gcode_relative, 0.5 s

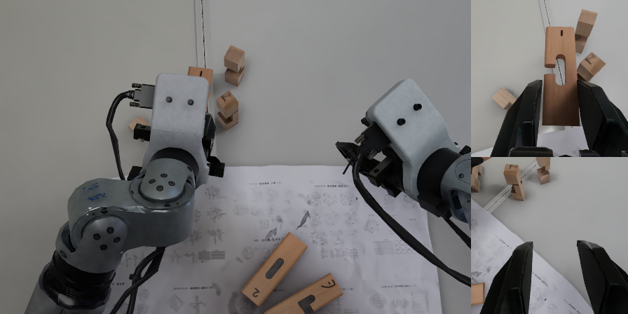R 342 -119 125, 52 57 -64, 73 -68 -1, 33. L 358 62 91, 77 -2 -64, -4 -100 -2, 28. Camera 117 -12 708, 31 3 -95, 10 -99 0

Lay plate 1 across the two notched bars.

T1 G91 G1 X0.0 Y0.0 Z0.0 A0.0 B0.0 C0.0 S34.5
T2 G91 G1 X-0.2 Y-0.1 Z0.1 A0.0 B0.0 C-0.1 S0.0
